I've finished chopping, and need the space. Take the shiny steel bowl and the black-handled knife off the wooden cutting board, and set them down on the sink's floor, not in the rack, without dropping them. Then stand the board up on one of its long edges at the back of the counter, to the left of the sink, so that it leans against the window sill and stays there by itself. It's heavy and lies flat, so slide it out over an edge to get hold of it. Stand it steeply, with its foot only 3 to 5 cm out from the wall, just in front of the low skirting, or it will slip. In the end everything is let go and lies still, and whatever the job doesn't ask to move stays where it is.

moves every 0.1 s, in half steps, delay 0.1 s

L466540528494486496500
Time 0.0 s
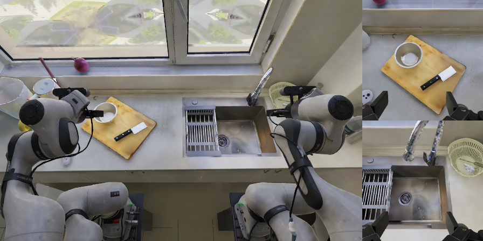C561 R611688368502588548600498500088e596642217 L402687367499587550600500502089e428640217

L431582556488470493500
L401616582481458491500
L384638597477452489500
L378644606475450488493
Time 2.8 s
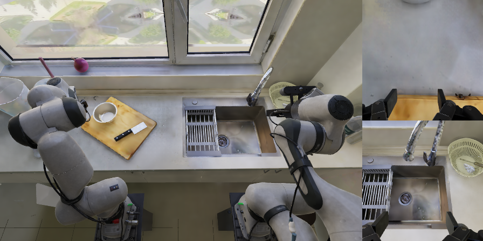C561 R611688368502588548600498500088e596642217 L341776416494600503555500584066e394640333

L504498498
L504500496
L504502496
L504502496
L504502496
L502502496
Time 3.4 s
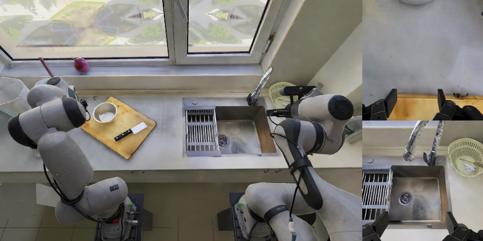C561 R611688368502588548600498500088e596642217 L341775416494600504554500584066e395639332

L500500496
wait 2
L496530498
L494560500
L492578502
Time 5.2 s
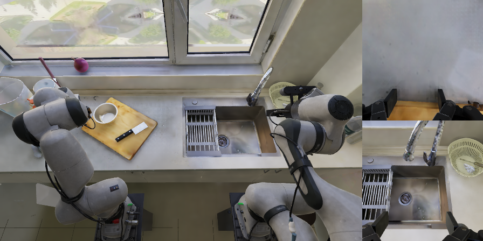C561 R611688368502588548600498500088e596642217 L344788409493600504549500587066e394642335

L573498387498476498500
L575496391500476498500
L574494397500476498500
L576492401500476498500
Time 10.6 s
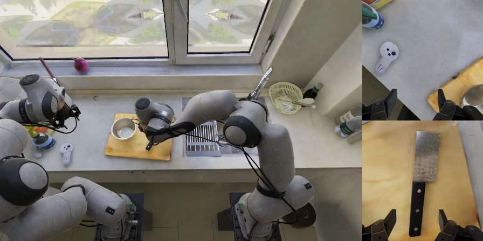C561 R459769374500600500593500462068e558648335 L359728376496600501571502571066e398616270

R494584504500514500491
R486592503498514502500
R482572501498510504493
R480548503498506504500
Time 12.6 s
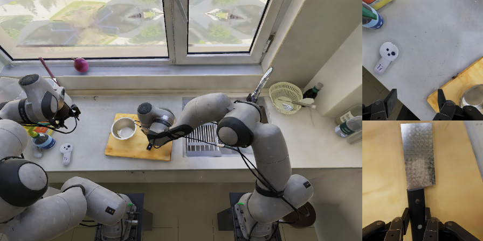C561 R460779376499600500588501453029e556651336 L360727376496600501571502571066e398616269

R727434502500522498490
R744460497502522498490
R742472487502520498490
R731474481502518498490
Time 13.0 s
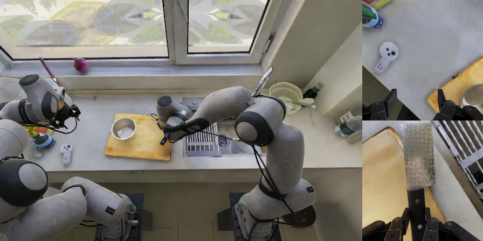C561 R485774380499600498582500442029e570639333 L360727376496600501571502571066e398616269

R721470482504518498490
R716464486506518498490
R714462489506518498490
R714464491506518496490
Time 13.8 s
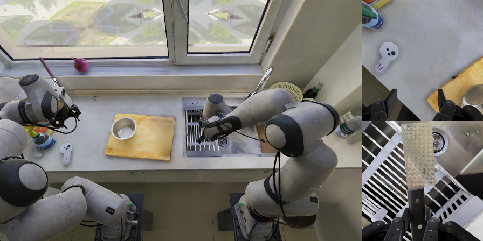C561 R543774382499600497567498426029e589623318 L360727376496600501571502571066e398616269

R702490491506514498490
R698494490506514498490
R680494491506512498490
R662494490506510498490
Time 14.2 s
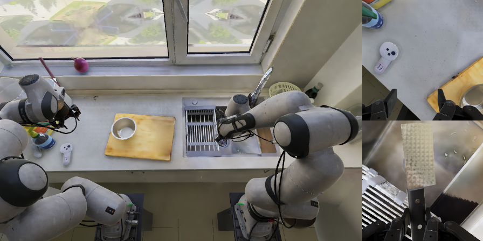C561 R572776384499600498560499420029e595621314 L360727376496600501571502571066e398616269

R599486488504506498490
R545480485
R509478485
R501476484
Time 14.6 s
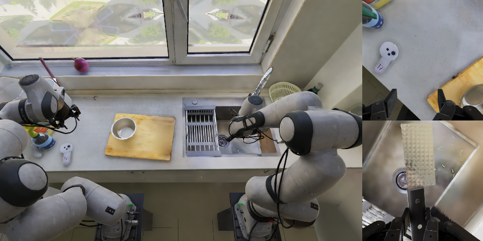C561 R587778384499600498557499418029e599621314 L360727376496600501570502571066e398616269

R503476486
R507476486
R509476485
R509476485
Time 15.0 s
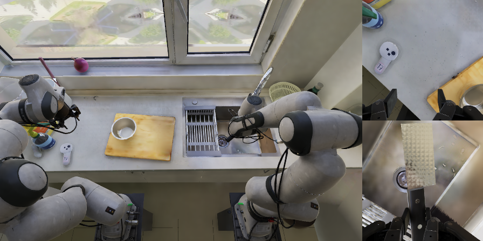C561 R586778384499600498557499418029e599621314 L360727376496600501570502571066e398616269

R509478487
R509480491
R508484498
R506490500
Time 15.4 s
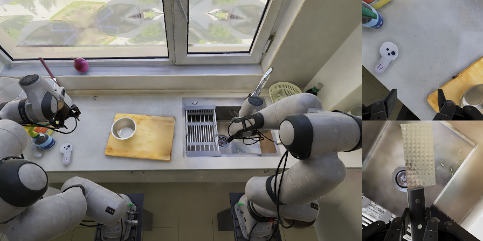C561 R586775382499600499557499418029e598619311 L360727375496600501570502571066e398616269

R504498502
hold
R500506502
R498506504
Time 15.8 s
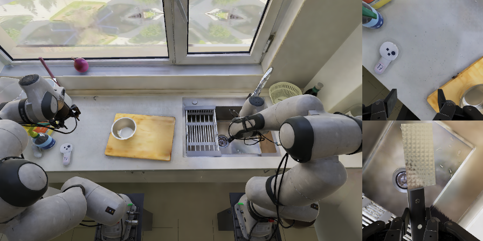C561 R587774382500600500557500418029e597619309 L360727375496600501570502571066e398616269

R496506504
R496506504
R496506504
R498506504
R498506504
R498504504
R498502506
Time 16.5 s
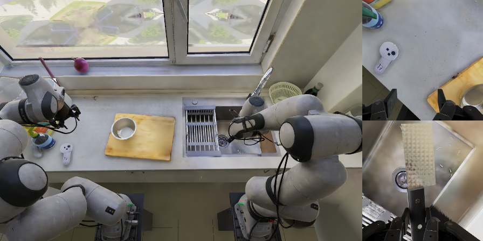C561 R587775382500600500557500418029e597619309 L360727375496600501570502571066e398616269

R500500506
hold
hold
hold
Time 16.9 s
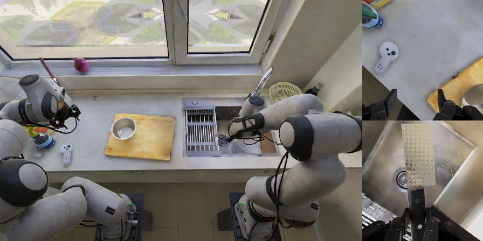C561 R587775383499600500557500418029e598619310 L360727376496600501570502571066e398616269

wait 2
R502562498
R502622498
R500676498
R494708496
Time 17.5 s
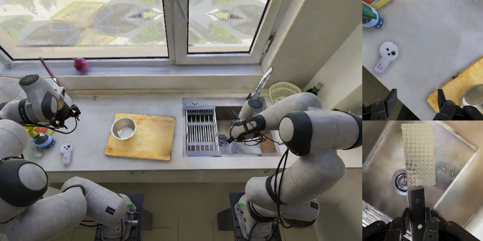C561 R588781383501600501559501419029e599623317 L360727376496600501570502571066e398616269

R492716502
R493710508
R495698512
R497688514
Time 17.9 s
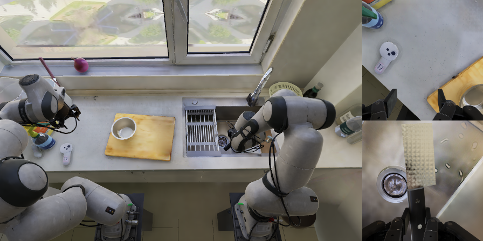C561 R588810381499600499558500418029e599642341 L360727376496600501570502571066e398616269

R499664514
R501646514
R501610512
R501578512
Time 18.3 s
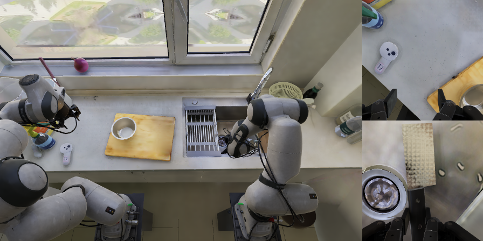C561 R587834381499600498559499419029e594663354 L360727376496600501570502571066e398616269

R501544510
R501520508
R502504504e482506501
R502506500
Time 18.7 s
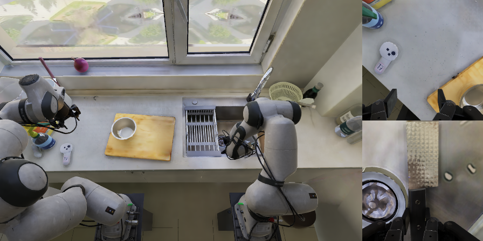C561 R587840383498600499558500419027e593670357 L360727376496600501570502571066e398616269

R502504498502502496522
R502504498502502498522
R502504496502500498522
R504504496500500498515
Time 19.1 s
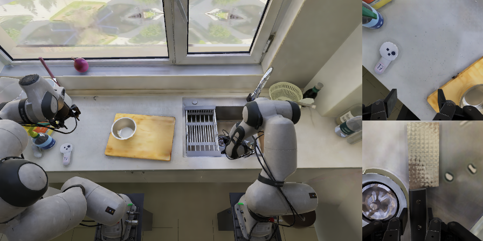C561 R587840383499600500557500418039e593670357 L360727376496600501570502571066e398616269

R504444494500500498505
R502382494
R501322488
R503280478
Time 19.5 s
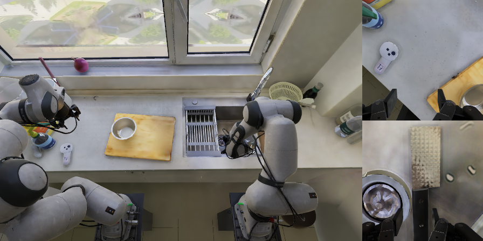C561 R587836385499600501557502418049e593665355 L360727376496600501570502571066e398616269

R504256462
R507250449494498498500
R510256441494498496500
R514266439494498496500
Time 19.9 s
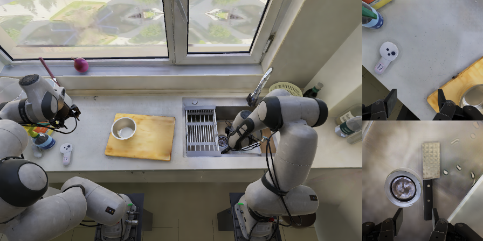C561 R585806386498600502557503418049e597640339 L360727376496600501570502571066e398616269

R502278440496496496500
R490286444498492496500
R455308449500488496500
R423326455504484496500
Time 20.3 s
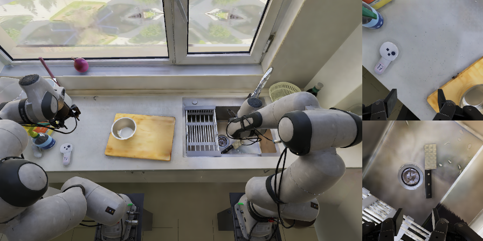C561 R582775384495600502557504418049e597620312 L360727376496600501570502571066e398616269

R379376459504482498500
R345420464506482500500
R328472467504484500500
R320510473502488502500
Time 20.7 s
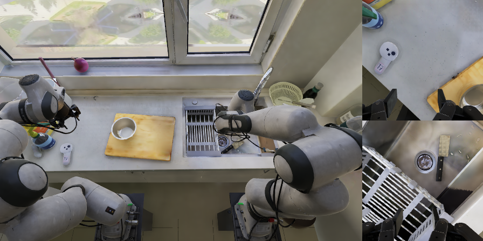C561 R561756382494600505565508424049e587614293 L360727376496600501570502571066e398616269

R319518485502490504500
R318518499502492506500
R316516506502492506500
R314512510502492508500
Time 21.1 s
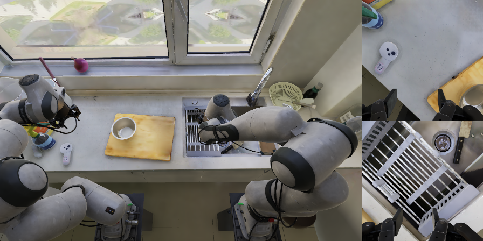C561 R533757378492599508571511430049e584616297 L360727376496600501570502571066e398616269

R310512510502492508500
R308512510502492508500
R308512512502492508500
R310512514502492506500
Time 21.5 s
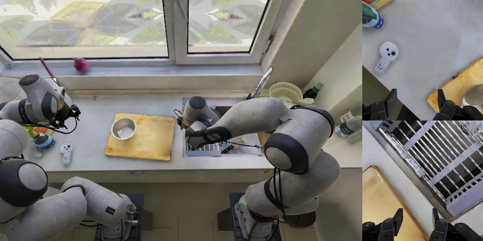C561 R504757377488599510575516436049e580620309 L360727376496600501570502571066e398616269

R313514516502492504500
R315514516502492502500
R315514518502492502505
R315514520504490502505
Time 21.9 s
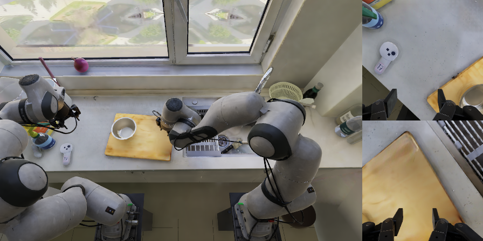C561 R475757377482598511578522441050e571628320 L360727376496600501570502571066e398616269

R319514521504492500500e394588543
R321516523506492500500e390596533
R335514522506494500500
R347512522506494500500
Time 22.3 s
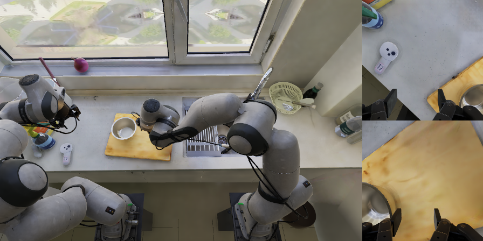C561 R447758377477597512581525448054e558639326 L360727376496600501570502571066e398616269

R401512524
R450510527
R486508529504504494500
R502502526504504494500
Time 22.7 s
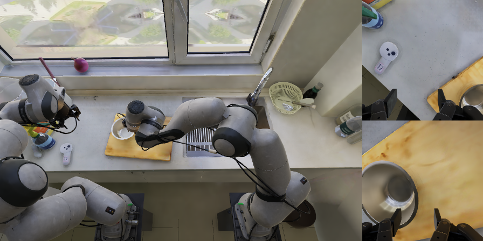C561 R431759377475596512583527451054e549648328 L360727376496600501570502571066e398616269

R505498520504504494500
R507496514504504494500
R507498512504504494500
R504498508502504496500
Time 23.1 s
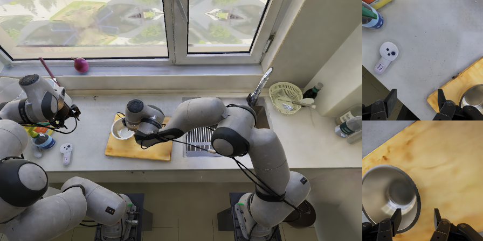C561 R431760379476596512583527450054e548650329 L360727376496600501570502571066e398616269

R502500506
hold
hold
hold
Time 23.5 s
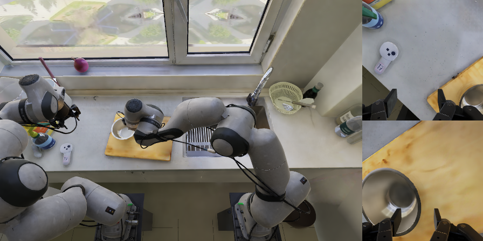C561 R432759380478597513582526449054e548650329 L360727376496600501570502571066e398616269

hold
hold
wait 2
R494528500
R486558501
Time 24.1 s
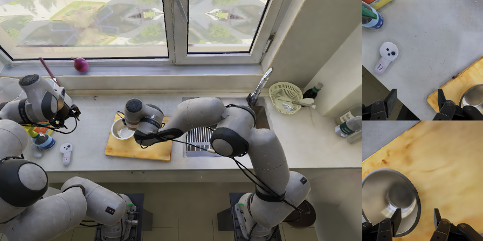C561 R432760380478597513582526449054e547651329 L360727376496600501570502571066e398616269

R482576503500500500494
R476580504500500502494
R476556505500500504493
R478530507
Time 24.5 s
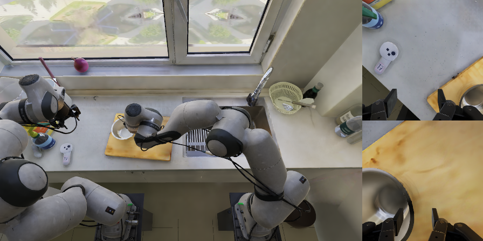C561 R431770379481597513583523449048e544655330 L360727376496600501570502571066e398616269

R482508507500500506460
R486496507502500506460
R488494505502498506460
R490496503502498506467
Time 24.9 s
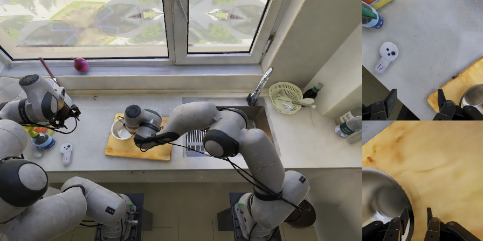C561 R430772380480597513583524449027e543658331 L360727376496600501570502571066e398616269

R494498502500498504477
R498500500500500502487
R502502500500500500491
R502502500500500500492
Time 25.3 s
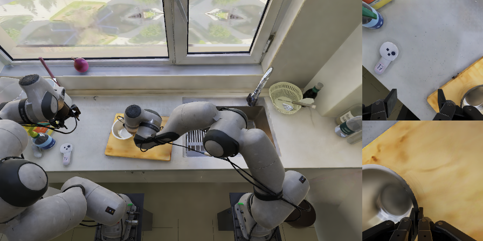C561 R429772380478597514582525449008e543658330 L360727376496600501570502571066e398616269

R502502500500500500492
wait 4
R526456498
R552412501500504500492
R618408503500510500492
R679414503498516500492
R720448496498518498492
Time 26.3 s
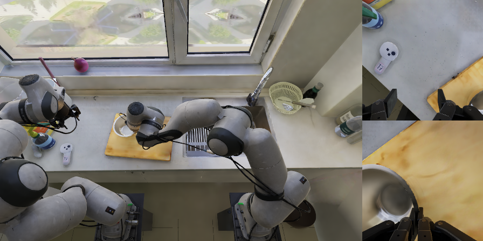C561 R434766383478596515581527448008e548652330 L360727376496600501570502571066e398616269

R736476487498520498492e617366443
R729488478498518498492e604382433
R719486472498518498492
R709478475500516498492
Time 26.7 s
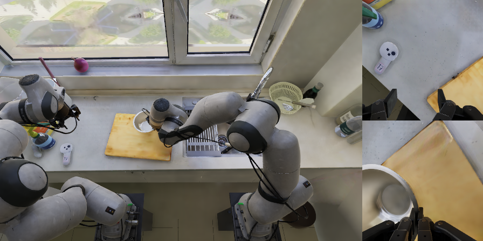C561 R465765386479596516575526439008e562637327 L360727376496600501570502571066e398616269

R703472481502514498492
R701470485502514498492
R699472485502512498492
R695472486502512498492
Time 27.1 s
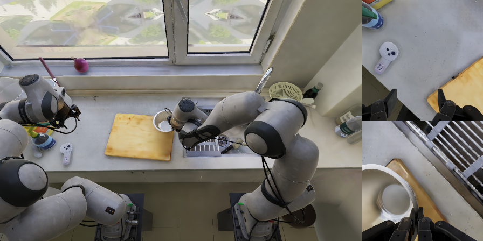C561 R493765386481597517569525432008e574627320 L360727376496600501570502571066e398616269

R691474486504512498492
R690476486504512498492
R688478486504512498492
R688478488504512496492
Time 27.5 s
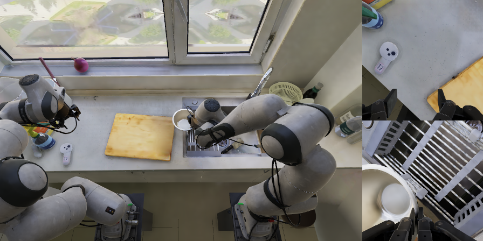C561 R521764387481597518562526426008e583621312 L360727376496600501570502571066e398616269

R688480490506510496492
R686480492506510494492
R684480494506510494492
R682480497504510494492
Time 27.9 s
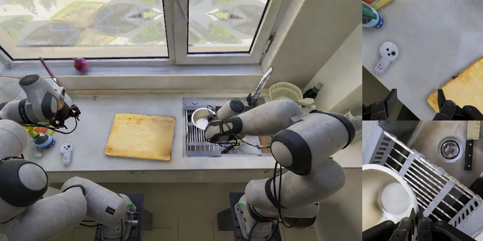C561 R549764388483597519555526420008e588617304 L360727376496600501570502571066e398616269

R678482497504510496492
R674482497502508496492
R666484496500508498492
R644484495498506500492
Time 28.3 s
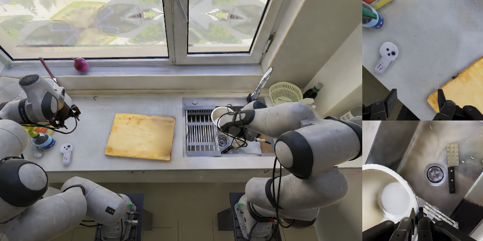C561 R578764389487596523548526417008e591616300 L360727376496600501570502571066e398616269

R626484494498506502492
R576484493
R534482496
R500482500
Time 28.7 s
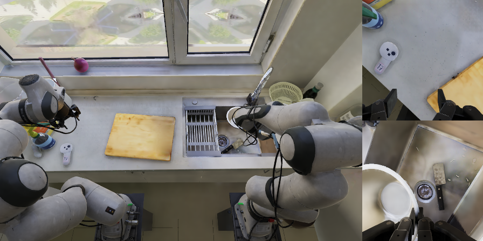C561 R598764389490597523544525414008e594616300 L360727376496600501570502571066e398616269

R486482501500494504492
R486482501500494504492
R486482499500494504492
R488482501
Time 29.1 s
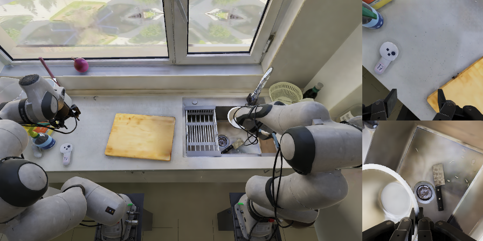C561 R599764389489597523544526414008e595615299 L360727376496600501570502571066e398616269

R492486501
R498492498
hold
R504504496
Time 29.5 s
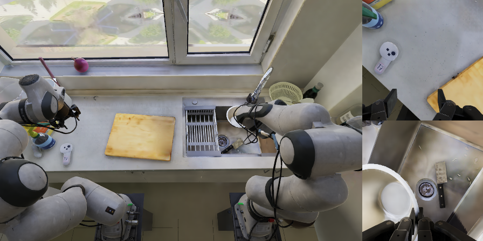C561 R597761389487596523546527415008e593615297 L360727376496600501570502571066e398616269

R504506496
R502506496
R500506498
R500506498
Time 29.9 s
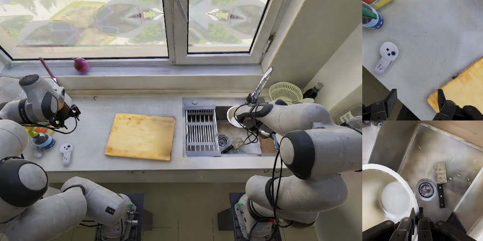C561 R597761389487596523545526415008e593615297 L360727376496600501570502571066e398616269

R500504500
hold
hold
hold
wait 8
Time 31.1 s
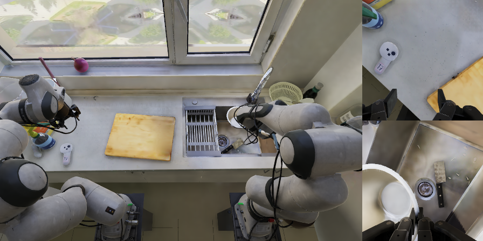C561 R597762388487597523545526415008e594615298 L360727376496600501570502571066e398616269

R501560516 L546522531504514500500
R502618526 L592542560506530502500
R498674534 L634560586508542501500
R497710542 L652572599506548502500
R497718548494500504492 L651576603506550504500
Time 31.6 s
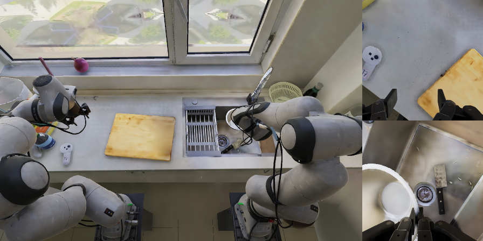C561 R598774390490596525546526415008e600621312 L373732384497600507580498561066e399616273

R497714552496502506492 L641578603504550506500
R500704556 L629576602504548508500
R498694560 L621576603507546510500
R498678558 L613572605507546512500
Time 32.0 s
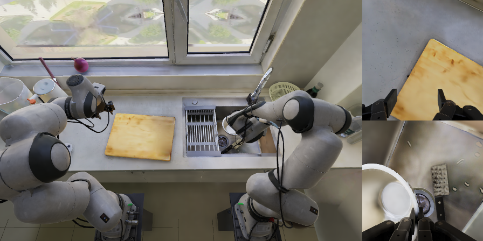C561 R598803396488597522545525414008e616643338 L399742397501599512592495538066e408615289

R501664554502498500492 L611568609509546513500
R504628536 L613568613509548513500
R503598522 L618572617509548513500
R501556510502496496492 L609588613507546514500
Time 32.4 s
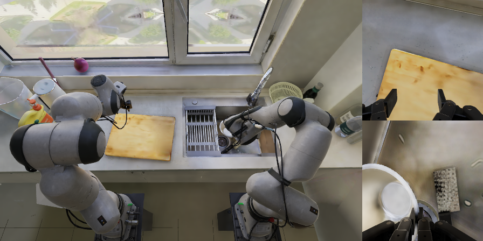C561 R598825401487597522543526414008e623665350 L419752410502599517599495516066e426618305

R500526506502494496492 L599602608507544512500
R502508504502494496492 L562626592505536510500e570592624
R502500504500494496492 L533644576504528506500
R502498502500494496530 L499608548502516504500
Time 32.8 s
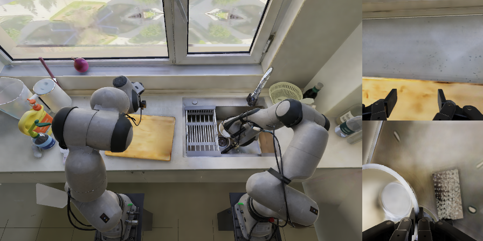C561 R597830402487596523543526414008e624671352 L434765423502598520600499495066e440627319

R502500498500494496530 L482564527500506502500
R502500496500494496529 L487524519
R504500496500496498520 L501500518
R509444481500498498510 L511496515
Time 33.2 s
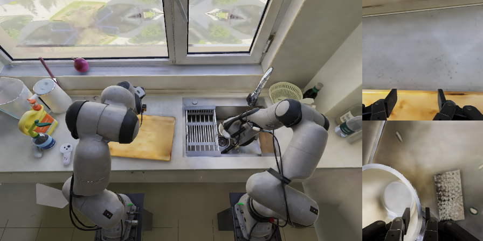C561 R597830402487596523545526415032e623670352 L431776425500598520600502491066e442634328

R516386467 L513498511
R517336447 L512500507
R512304429 L512500505
R504292406494502504500 L510502505
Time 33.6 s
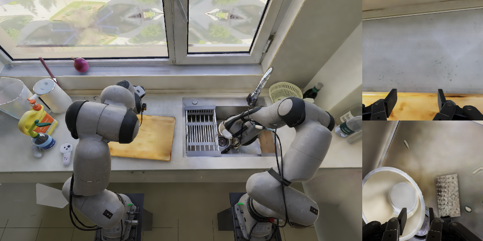C561 R599819402489596525547527416038e622660347 L431776426500598521600501491066e442634328

R499290386492502504500 L506502504
R495298382492500502500 L504504502
R493306382492496501500 L500504500
R478330397492480495500 L500504500
